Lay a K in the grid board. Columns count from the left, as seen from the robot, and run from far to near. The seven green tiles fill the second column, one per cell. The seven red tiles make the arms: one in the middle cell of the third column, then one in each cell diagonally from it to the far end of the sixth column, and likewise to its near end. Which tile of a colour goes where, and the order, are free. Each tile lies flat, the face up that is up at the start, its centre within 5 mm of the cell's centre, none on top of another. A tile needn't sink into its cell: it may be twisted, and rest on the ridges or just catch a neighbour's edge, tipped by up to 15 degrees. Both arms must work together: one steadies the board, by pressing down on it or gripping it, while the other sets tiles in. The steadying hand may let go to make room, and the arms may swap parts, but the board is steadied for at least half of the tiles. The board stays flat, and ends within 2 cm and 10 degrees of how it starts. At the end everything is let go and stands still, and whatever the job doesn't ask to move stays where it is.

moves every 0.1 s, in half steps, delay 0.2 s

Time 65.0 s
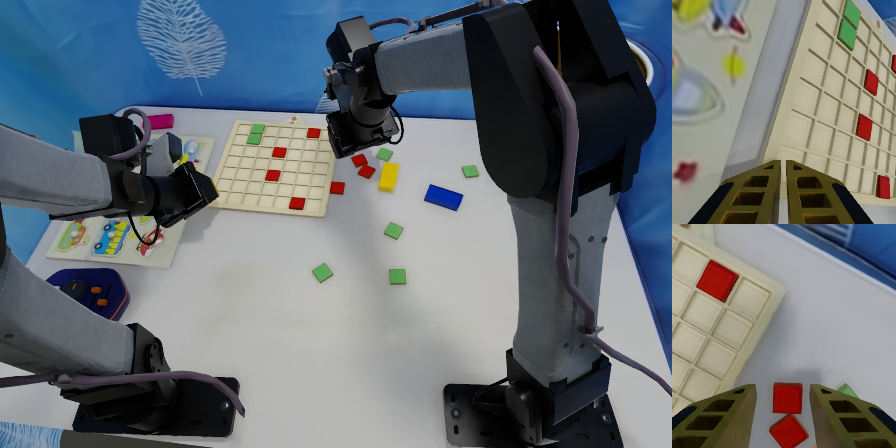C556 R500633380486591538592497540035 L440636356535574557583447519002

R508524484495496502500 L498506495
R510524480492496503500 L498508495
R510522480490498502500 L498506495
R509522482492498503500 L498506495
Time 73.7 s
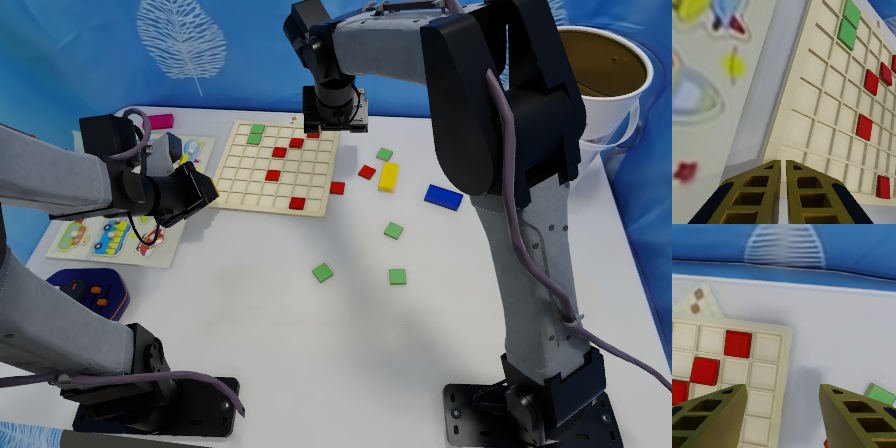C556 R496628386497591542600501504048 L440636356535574557583447519002

R565500477498470499500 L498508495
R552504477498472499500 L498508495
R539508481498476499500 L498508495
R531512482498478499500 L498508495
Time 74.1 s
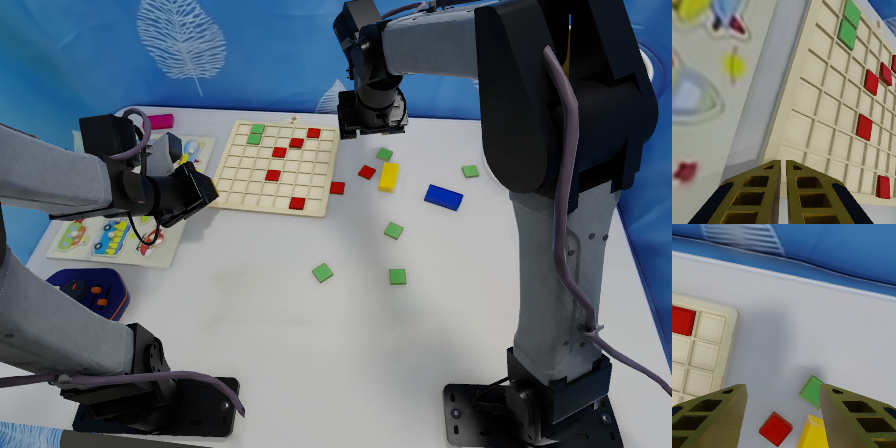C556 R508629384495592540599499515048 L440636356535574557583447519002

R525512486499482502500 L498508495
R520510488499484502500 L498508495
R513506488501486503500 L498508495
R510506489501488503500 L498506495
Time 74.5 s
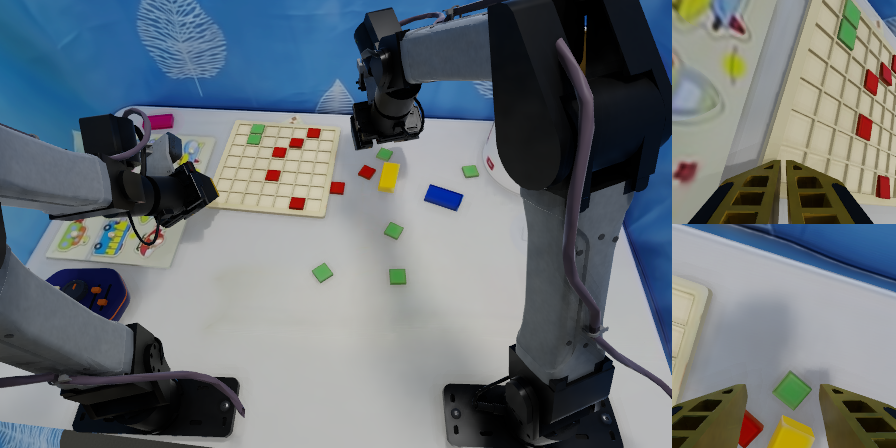C556 R513633382493593537597498523048 L440636356535574557583447519002

R508508488501492503500 L498506495
R507508490501494503500 L498506495
R505510489 L498508495
R505512489 L498506495
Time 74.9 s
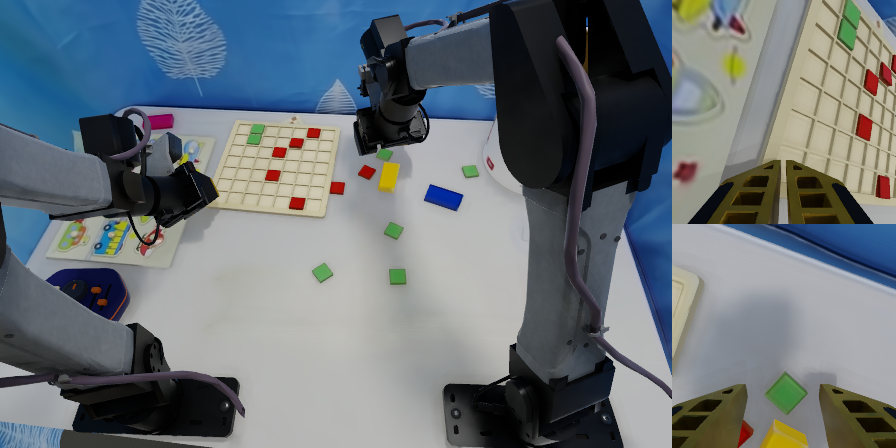C556 R513635382492592538596497526048 L440636356535574557583447519002

R505510489 L498506495
R505508489 L498508495
R505508489 L498506495
R505508489 L498506495
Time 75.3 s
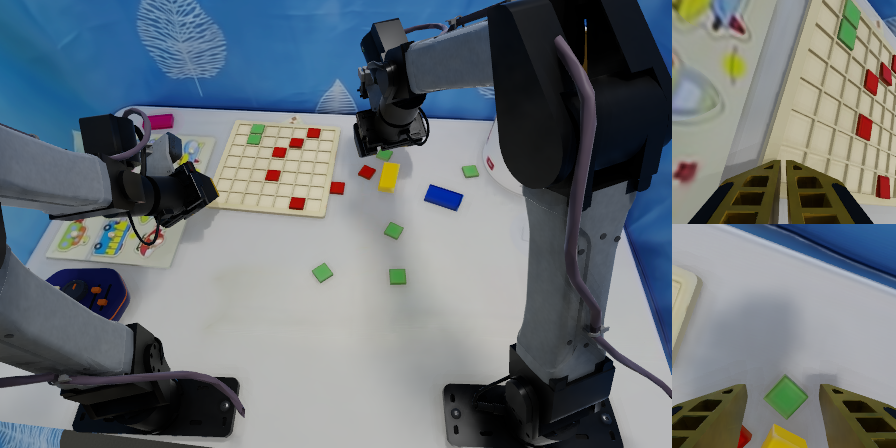C556 R513636382492592539596497527048 L440636356535574557583447519002

R506508488 L496508494
R506508488 L496506494
R505510491 L498508495
R502508496 L498506495
R500510500 L498506495
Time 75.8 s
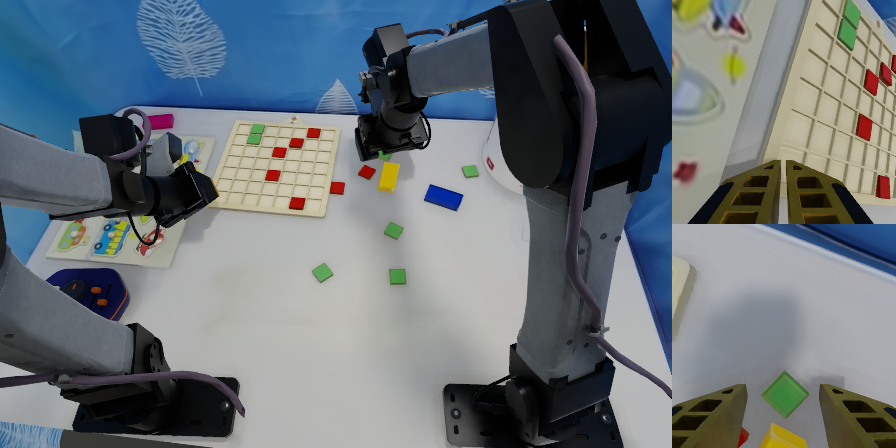C556 R514638381491592537596498528048 L440636356535574557583447519002

R501508498 L498506495
R501506498 L498506495
R502506496 L498508495
R502506496 L498506495
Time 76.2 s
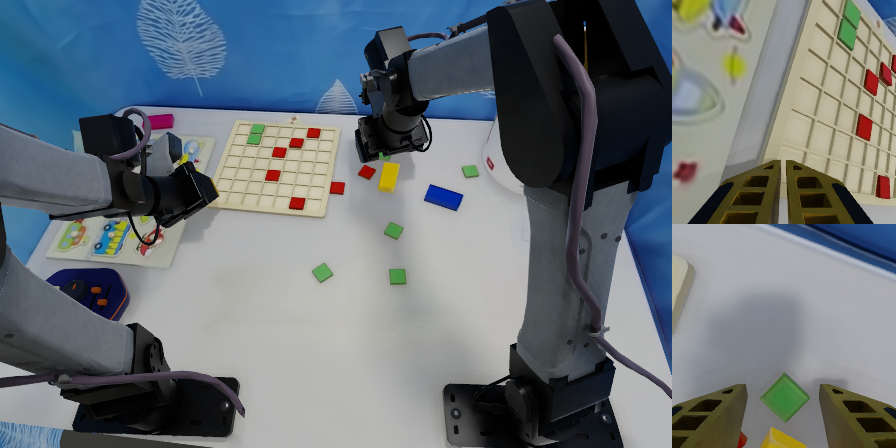C556 R514638381490592538596498528048 L440636356535574557583447519002

R502504496 L498506495
L498508495
L498506495
L498506495
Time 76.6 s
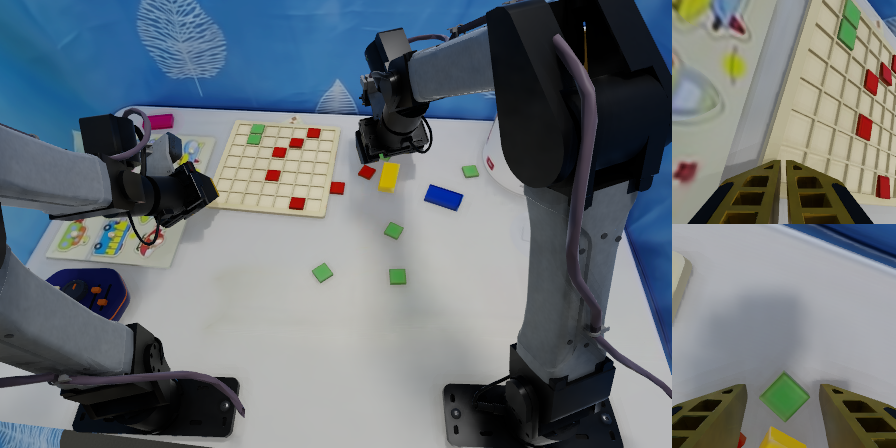C556 R514639381490592538596498528048 L440636356535574557583447519002

L498506495
R500500500500500500478 L498506495
R500500500500500500478 L498508495
R501476503505500503490 L498508495
R500450504511500505495 L498508495
R495426513517500506495 L498508495
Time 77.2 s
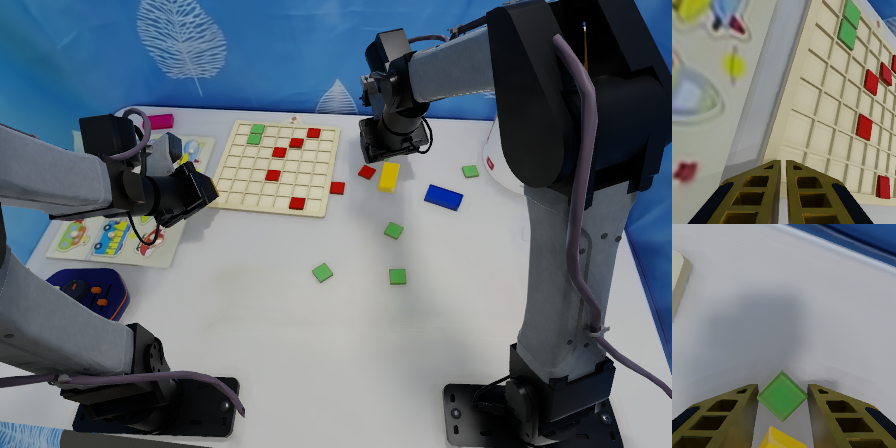C556 R514639381490592538596499528032 L440636356535574557583447519002

R491404522523500507495 L498508495
R461426516517494506505 L498508495
R433452509510488503500 L498506495
R411472504504486502500 L498508495
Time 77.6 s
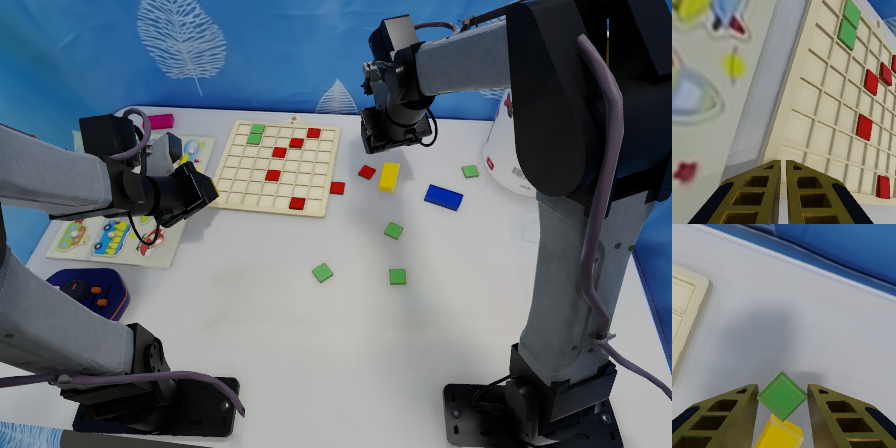C556 R514631382488589544596499528032 L440636356535574557583447519002

R394482501502484501500 L498506495
R397496500498484499500 L498506495
R403508496496486498500 L498506495
R403506498496488498500 L496508494
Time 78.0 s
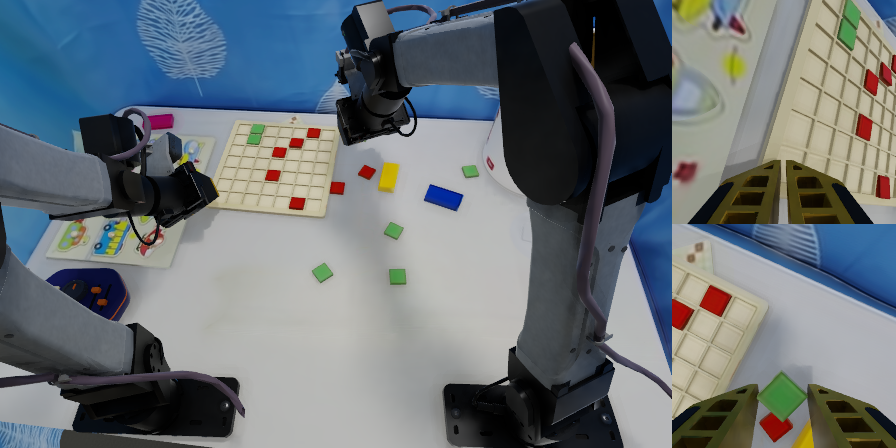C556 R500627382483589543593500538032 L440636356535574557583447519002

R399502496498488499500 L496506494
R399500496498488499500 L498506495
R401500497499488497500 L498506495
R403502498499488497500 L498506495
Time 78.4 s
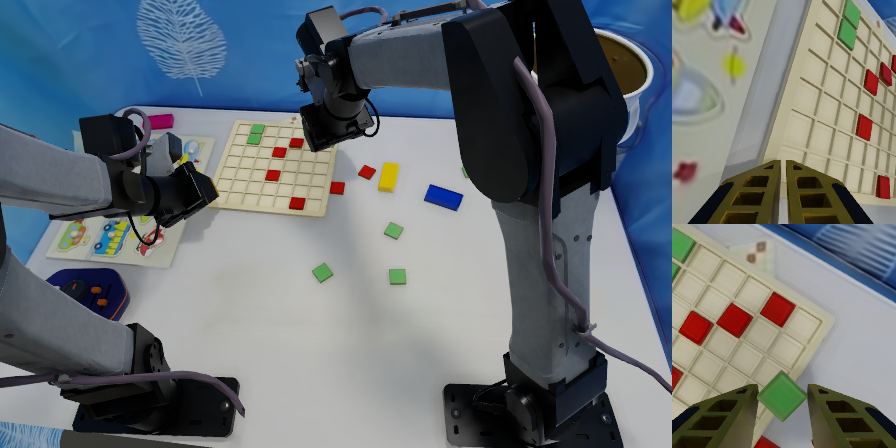C556 R485629380480590539589500546032 L440636356535574557583447519002

R402504495499488497500 L498506495
R402504495499488497500 L498506495
R403506493499488497500 L498506495
R412504496499490497500 L498506495
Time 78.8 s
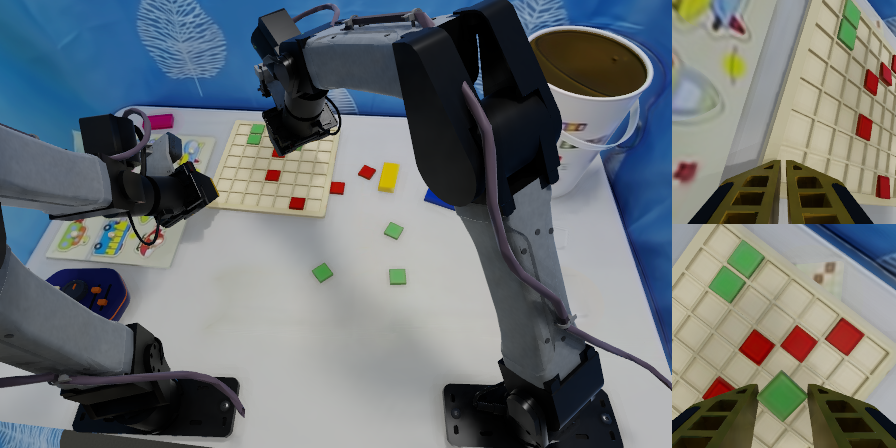C556 R470630379478591535584500554032 L440636356535574557583447519002

R422506494499492497500 L498506495
R435506496501494498500 L498506495
R442506495501494498500 L498508495
R460506495 L498506495
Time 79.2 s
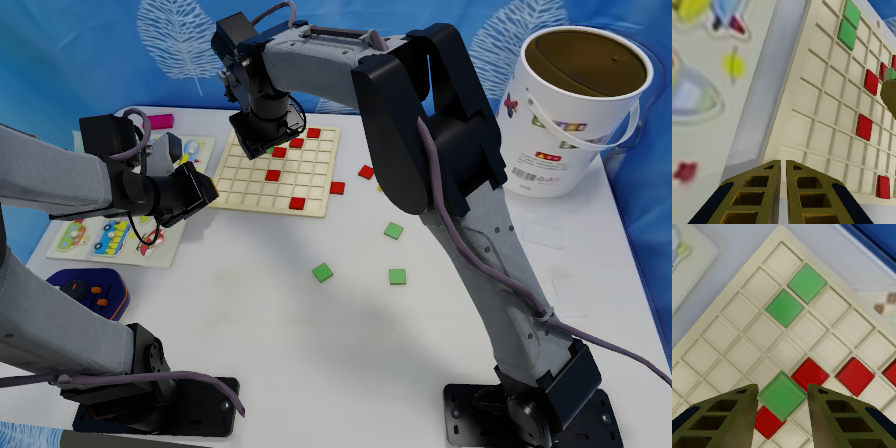C556 R458631378477592532580500559032 L440636356535574557583447519002

R463506497 L498506495
R464508495501498498500 L498506495
R467508495 L496506494
R471510492 L496506494
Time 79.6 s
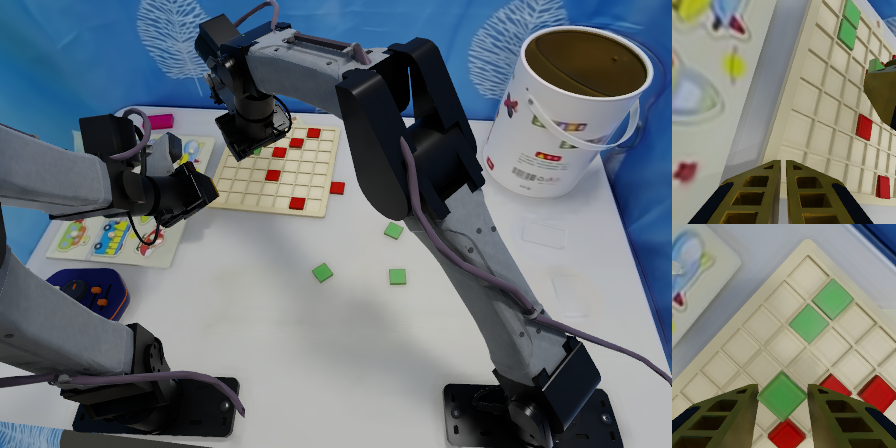C556 R454631378476592531579500561032 L440636356535574557583447519002

R473512491501498498500 L498506495
R476514495 L498506495
R480520495 L498506495
R482522495 L498506495
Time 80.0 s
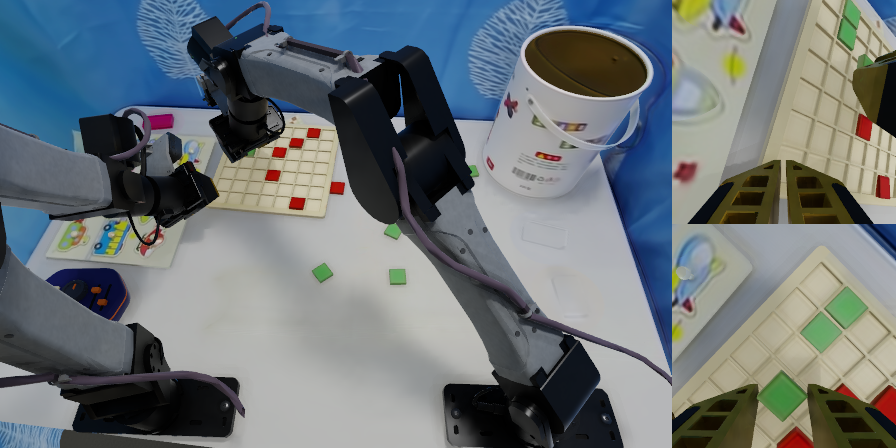C556 R452632378476592531578500562032 L440636356535574557583447519002

R482524495 L498506495
R486524493 L498506495
R488524489 L498508495
R491526487 L498506495
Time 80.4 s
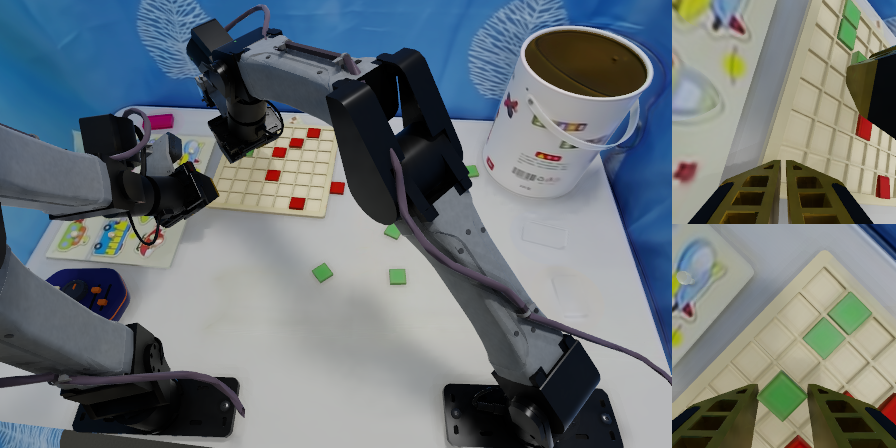C556 R451632379475591532578500562032 L440636356535574557583447519002

R491526487 L498508495
R491526487 L498506495
R491526487 L498506495
R492522489 L498506495
R496514494 L498508495
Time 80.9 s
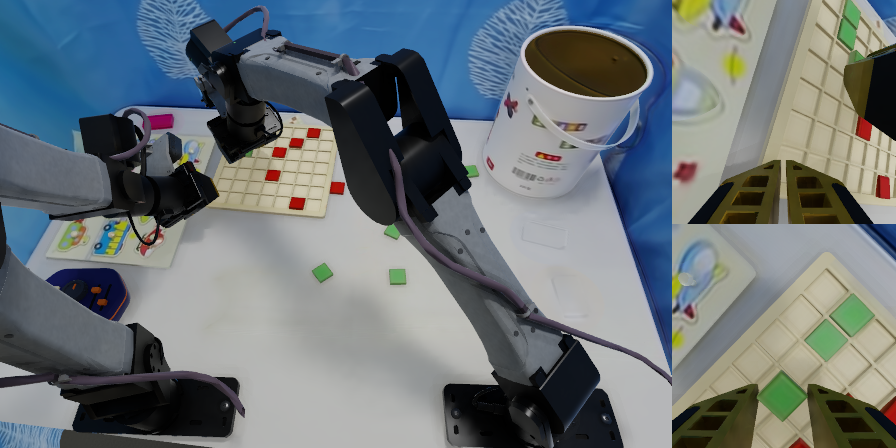C556 R450634378475592531578500563032 L440636356535574557583447519002

L498506495
R503496504 L498508495
R503496504 L498506495
R501496503 L496508494
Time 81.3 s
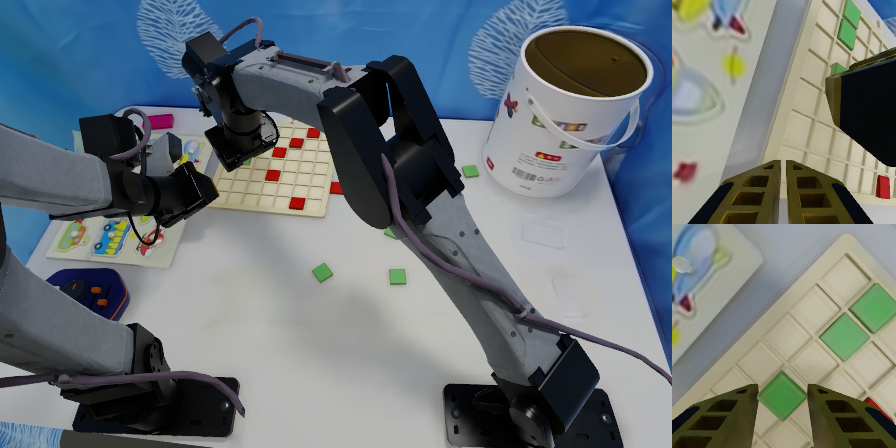C556 R450636377476592531578499563032 L440636356535574557583447519002

R501496503 L496506494
R501496503 L498506495
L498508495
L498506495
L498506495
L498508495
L498506495
L498506495
L498506495
L498506495
L498508495
L498506495
L498508495
R498496499500500500514 L496506494
R498496499500500500510 L496508494
R498464504504500504505 L498508495
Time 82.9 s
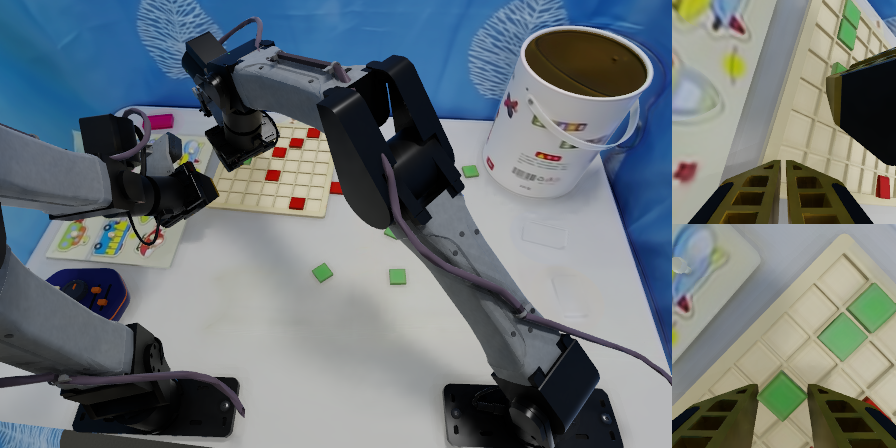C556 R450636377477592531578499562037 L440636356535574557583447519002

R496432504509500509500 L498506495
R491404509513500513500 L498506495
R487376512518500518500 L498506495
R515392501515488514500 L498506495
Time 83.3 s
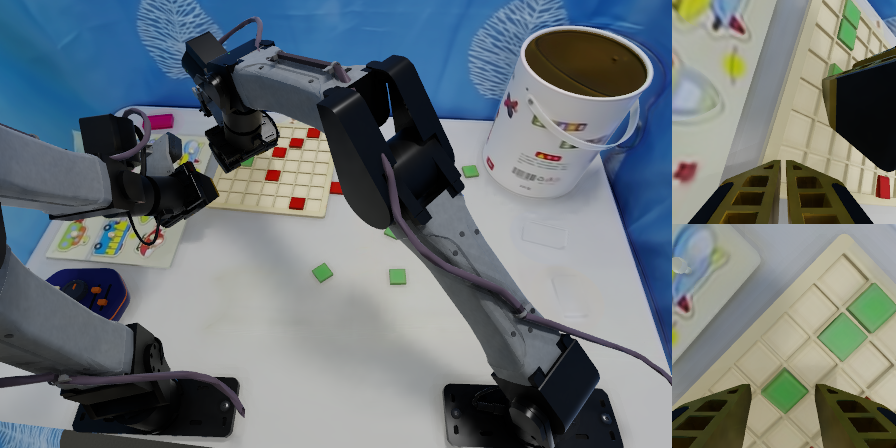C556 R449635377476592531578499562042 L440636356535574557583447519002

R541422489510476512500 L498506495
R565462473503466504500 L498506495
R580492471498460499500 L498506495
R580504466496456498500 L498506495
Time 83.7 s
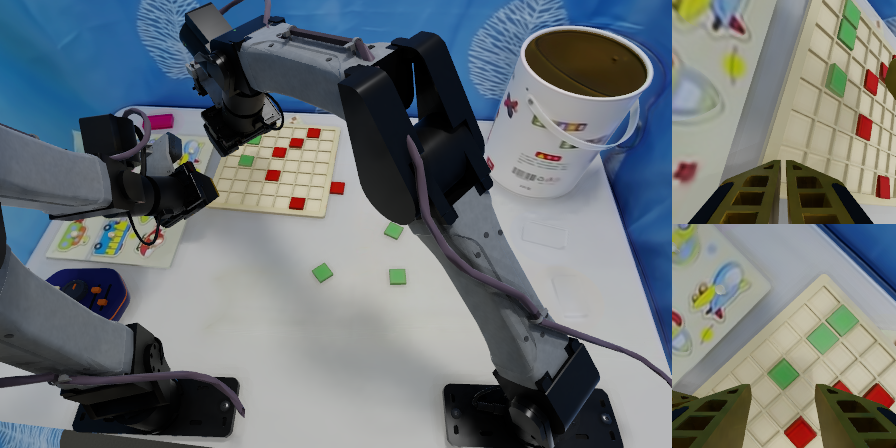C556 R453624376469588535574499568042 L440636356535574557583447519002

R573500463498454499500 L498506495
R566490462499452502500 L498506495
R565484464501450503500 L498508495
R567482464503450504500 L498508495
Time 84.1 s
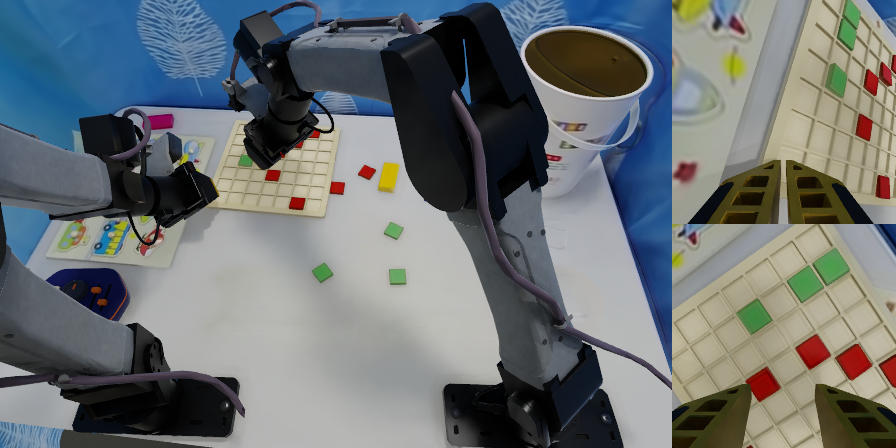C556 R468629371468591525560500580042 L440636356535574557583447519002

R568482463503450504500 L498508495
R566484462503452504500 L498506495
R567488460503452504500 L496508494
R555492463503458504500 L496506494
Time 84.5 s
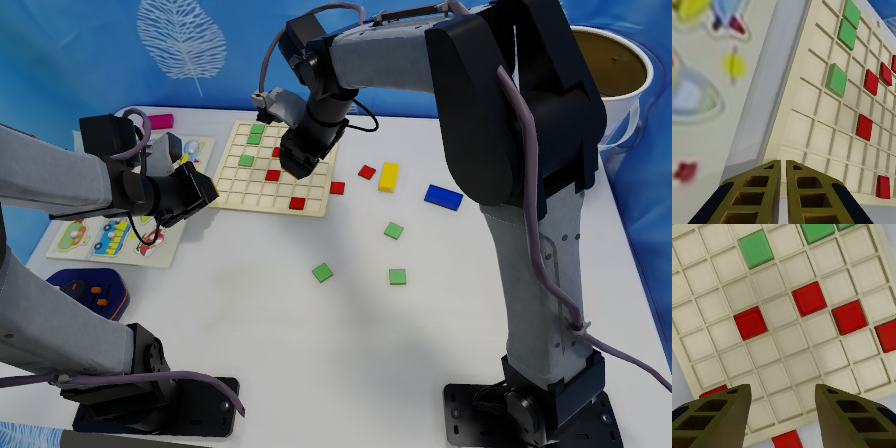C556 R480630367465592517543500590042 L440636356535574557583447519002

R541496467502464505500 L498508495
R530500472500468504500 L498506495
R527502473500470504500 L498508495
R521504477500476504500 L498506495
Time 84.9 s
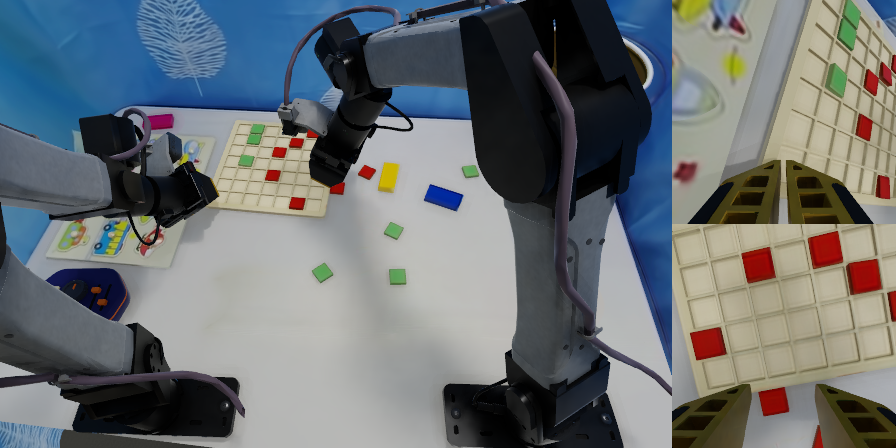C556 R488631364463593510528500596042 L440636356535574557583447519002

R518506478500480504500 L498508495
R512506481500482504500 L498508495
R508504484500484504500 L498506495
R505506487499488506500 L498506495
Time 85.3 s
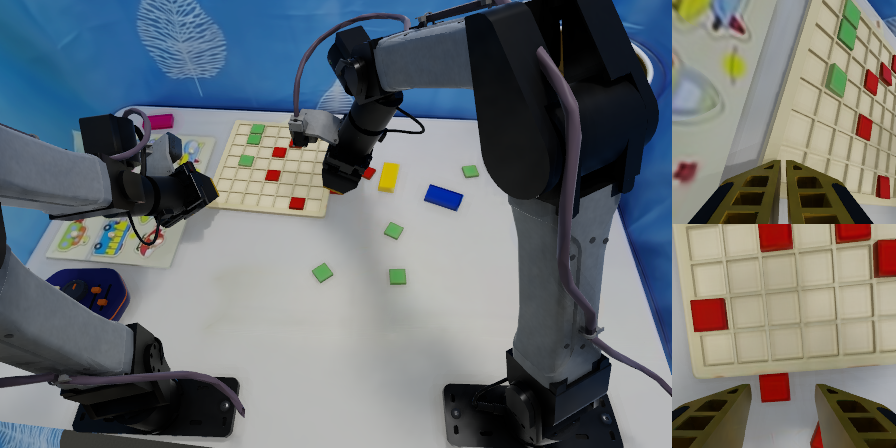C556 R491634362463593507518500598042 L440636356535574557583447519002

R503512486497492505500 L498506495
R503516486497494505500 L498508495
R503518486496496504500 L498506495
R504516484496496504500 L498508495
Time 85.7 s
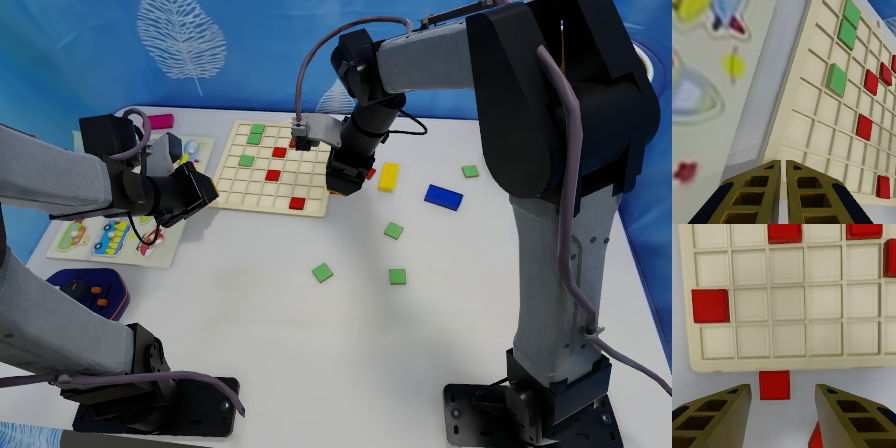C556 R491635362463592507515498599042 L440636356535574557583447519002

R503514486496498504500 L498508495
R503512486494498504500 L498506495
R503510486494498504500 L496508494
R503510486494498504500 L496508494
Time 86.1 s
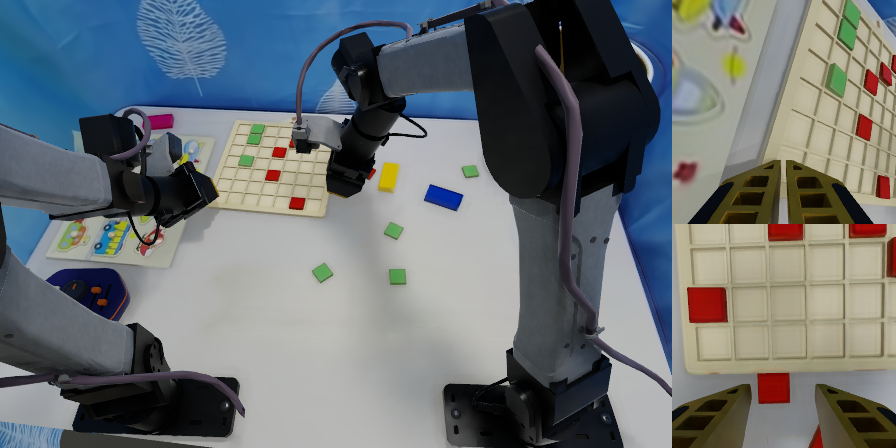C556 R491635362462592508514498599042 L440636356535574557583447519002

R503510486494498504500 L498508495
R502514487494498504500 L498508495
R502516492 L498508495
R500520496 L498508495
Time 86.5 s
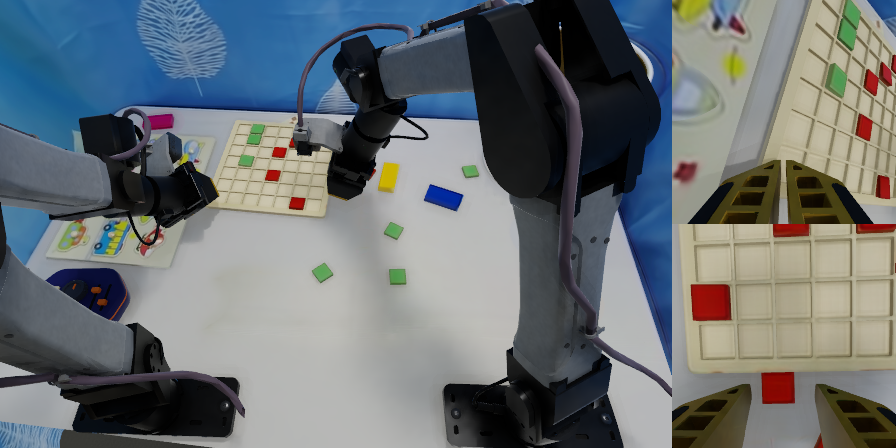C556 R491636361462592506514500599042 L440636356535574557583447519002

R500518496 L498506495
R500516496 L498506495
R502510496 L498506495
R502510496 L498508495
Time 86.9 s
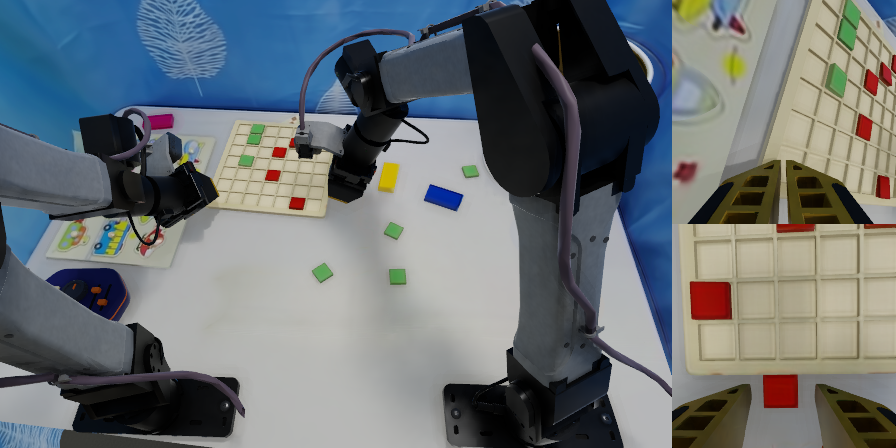C556 R491638361461592505513500599042 L440636356535574557583447519002

R501508498 L498508495
R501508498 L498506495
R501508498 L498506495
R501504498 L498506495
L496506494
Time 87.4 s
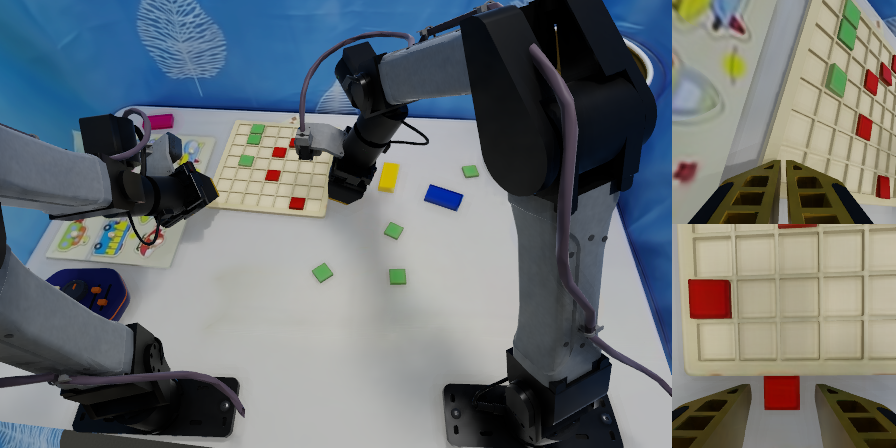C556 R491638360461592505513501599042 L440636356535574557583447519002

L496506494
L498506495
R500502500500500500474 L498506495
R500502500500500500474 L498506495
R500500500500500500488 L498506495
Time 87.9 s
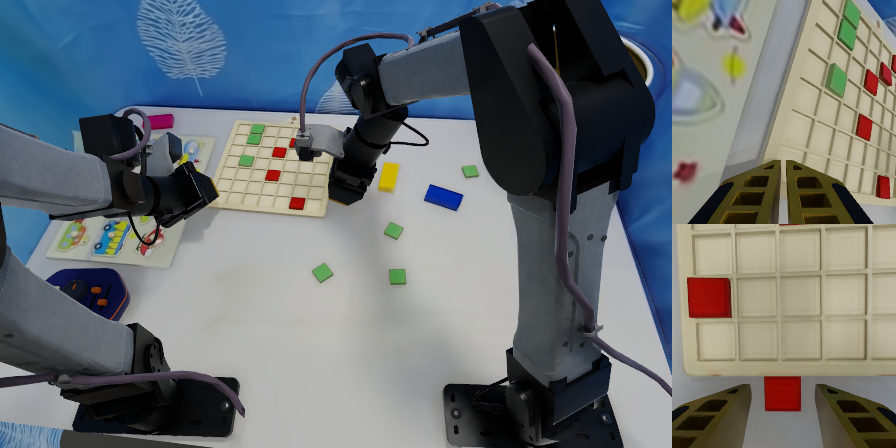C556 R491639360461592504513501599029 L440636356535574557583447519002

R500500500500500500494 L498508495
R499476502505500503494 L498508495
R498452504512500506494 L498508495
R494428512519500507504 L498506495
R489406521524500510500 L498508495
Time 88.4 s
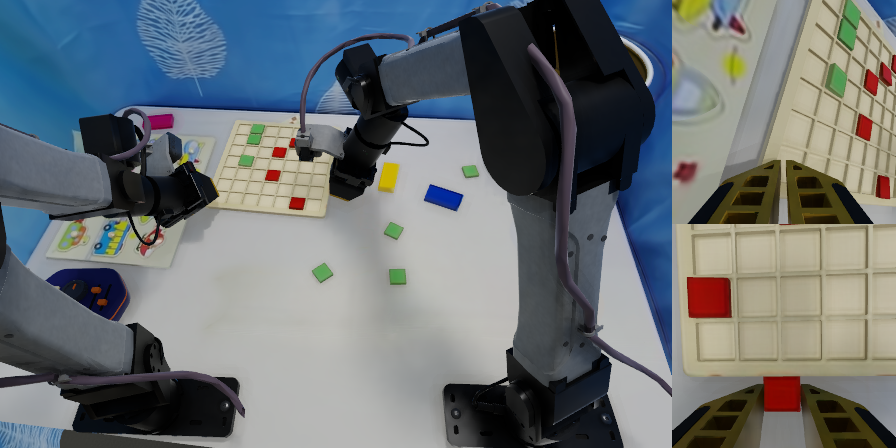C556 R491639360460592505513501599022 L440636356535574557583447519002

R464418531521500508500 L498506495
R439440536513500505500 L498506495
R421460541506500501500 L498506495
R409482535501502498500 L498506495
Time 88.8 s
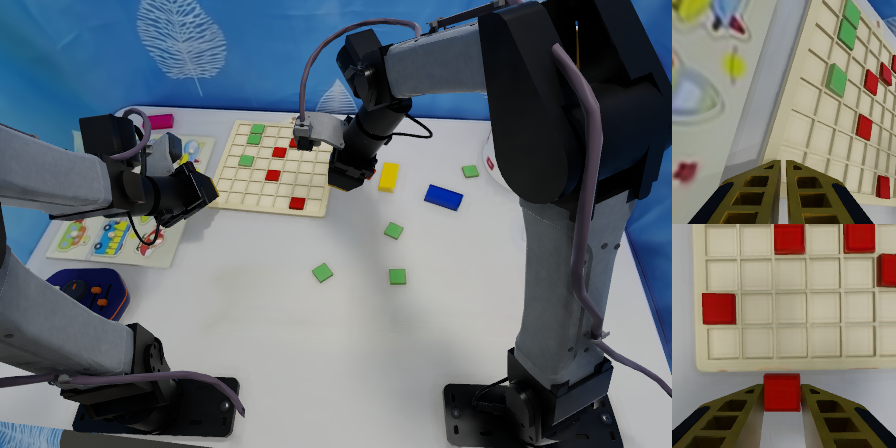C556 R489630364457590511513494599022 L440636356535574557583447519002

R412498527496504496500 L496506494
R418496530496506494500 L496508494
R416490534500506496500 L498508495
R418488535502504496500 L498506495
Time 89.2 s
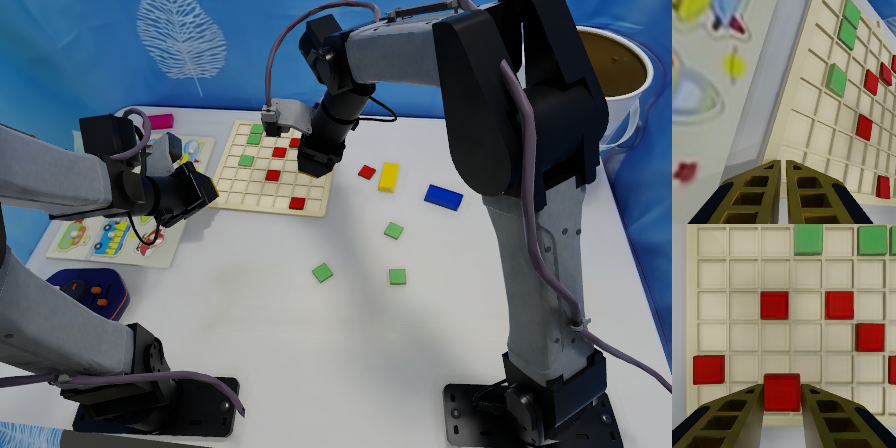C556 R476631368458591506511498599022 L440636356535574557583447519002

R441486524 L498506495
R453488519503504499500 L498506495
R460486518502506496500 L498506495
R454488520 L498506495
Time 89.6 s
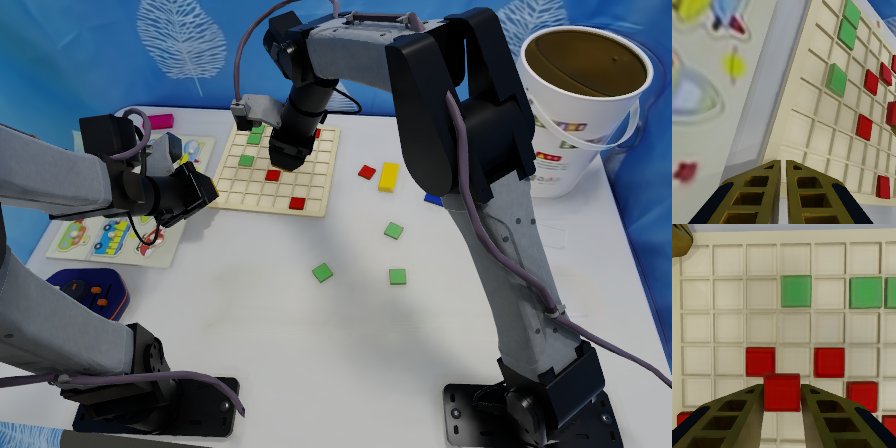C556 R466633371459591505512500599023 L440636356535574557583447519002

R452492516504504497500 L498506495
R462492508 L498506495
R468490506503502499500 L498506495
R471488508 L498506495
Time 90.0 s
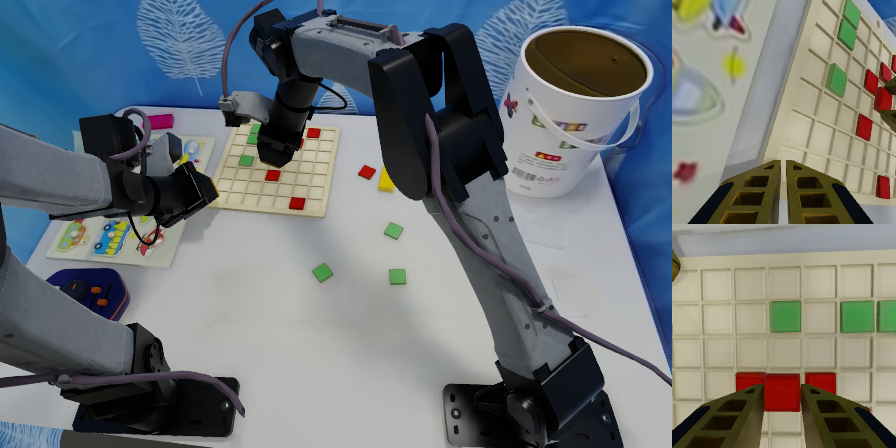C556 R461634374460592504512501599023 L440636356535574557583447519002

R470492510 L498506495
R471496503504502497500 L498506495
R478498500 L498508495
R480500499 L498506495
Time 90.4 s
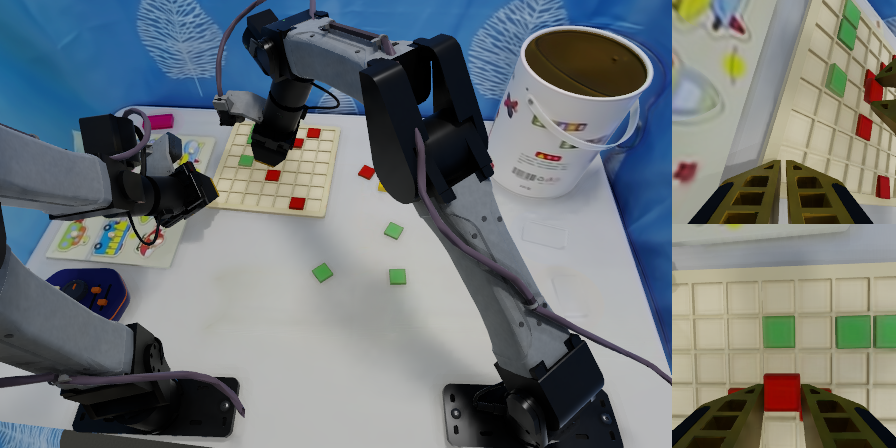C556 R459635375460592503513502599023 L440636356535574557583447519002

R484500501 L498508495
R486502502 L498506495
R487502500 L498508495
R488502496 L496508494
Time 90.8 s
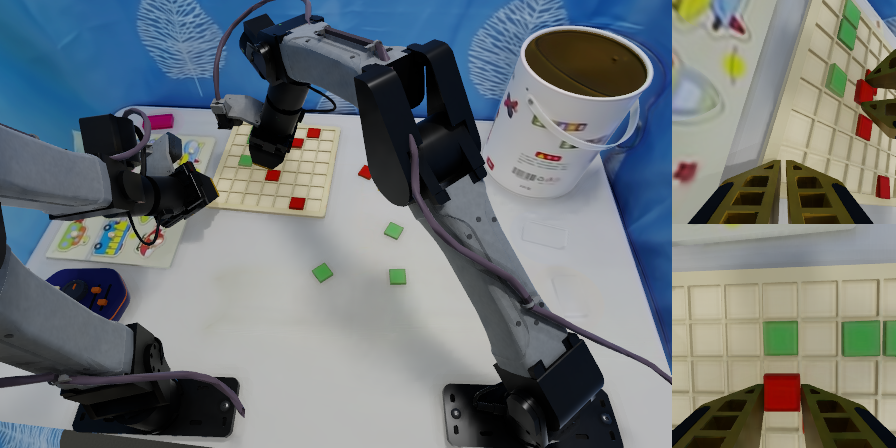C556 R458636375460592504513502599023 L440636356535574557583447519002

R491504495 L496508494
R491504495 L498508495
R491504495 L498506495
R489504495 L498506495
R491502495 L498508495
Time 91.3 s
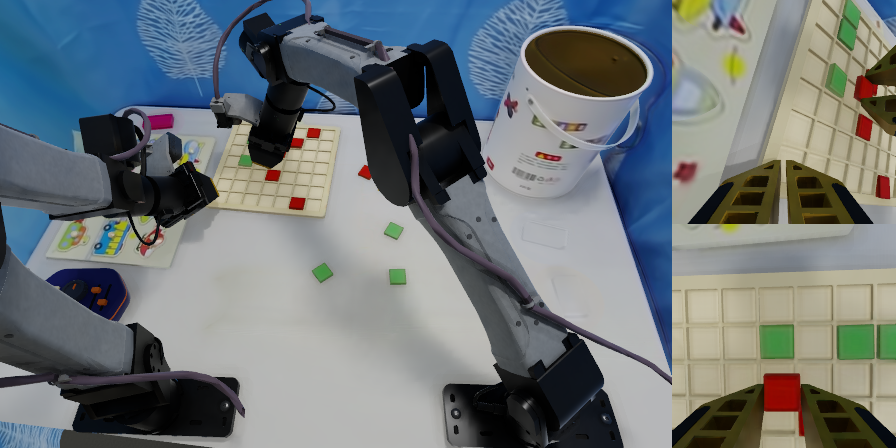C556 R458636376460592504513501599023 L440636356535574557583447519002

R495500497 L498506495
R497496501 L498508495
R501496503 L498506495
R501496503 L498508495
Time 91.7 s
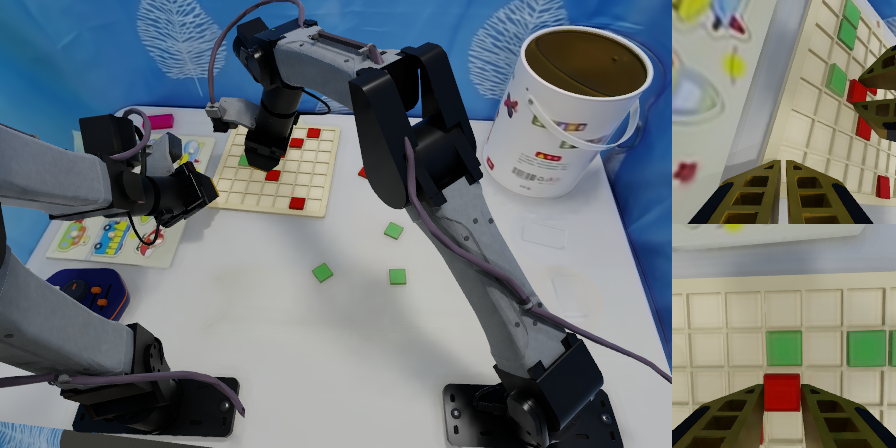C556 R457637375462592505513500599023 L440636356535574557583447519002

R499496502 L498506495
R499496502 L498508495
R499496502 L498506495
R499496502 L496508494
R499496502 L496508494
R499496502 L498508495
R499496502 L498508495
R499496502 L498506495
R499496502 L498508495
R499496502 L498506495
R499496502 L498508495
L498506495
L498506495
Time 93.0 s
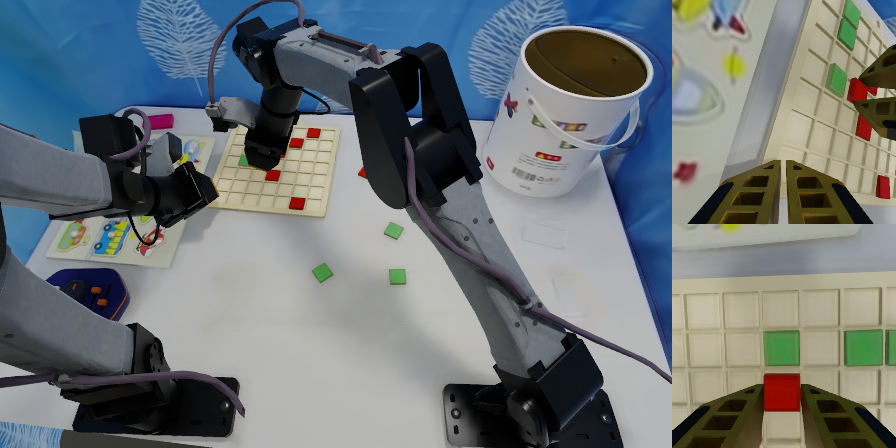C556 R457636375462592505514500599023 L440636356535574557583447519002

L498506495
L498506495
R501500498499500502516 L498506495
R501500498499500502516 L498508495
R500470500504500504510 L496506494
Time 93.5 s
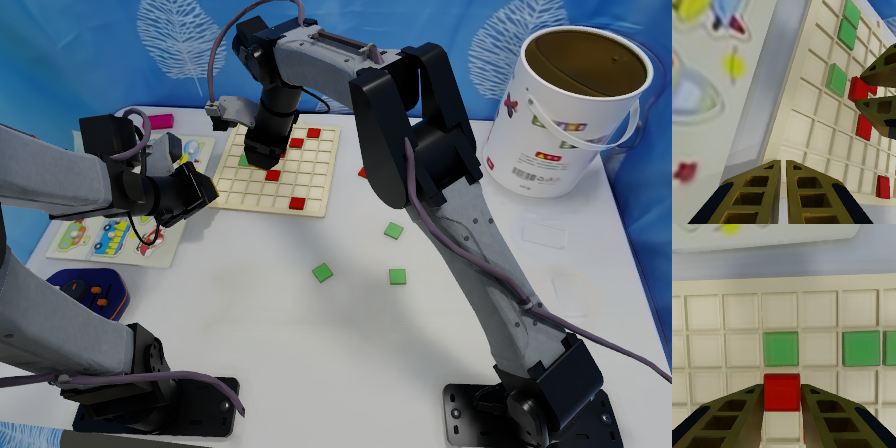C556 R456636375461592505514500599028 L440636356535574557583447519002

R499440502507500508500 L496508494
R499440502508500506500 L498506495
R495414506512500511500 L498506495
R493390510518500513500 L498506495
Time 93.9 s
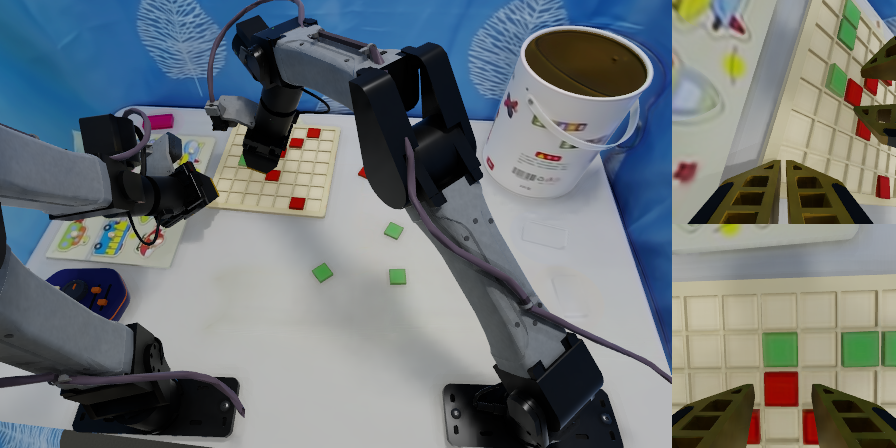C556 R456635375461592506514499599038 L440636356535574557583447519002

R521404506515506505500 L496490503505500503500
R552424499509512496500 L495476509509500505500
R578454492503516486500 L495460515515500505500
R596482492496522480500 L492446521520500505500
